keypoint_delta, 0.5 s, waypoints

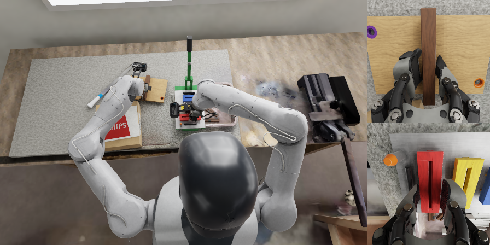R 27 943 374, -25 97 -1, -3 0 100, 34. L -217 975 560, 7 87 48, 99 0 -14, 22. Camera 1015, -1 94 34, 100 1 0

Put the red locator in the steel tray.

R501483499500501513501501488 L500500499524498499478498506
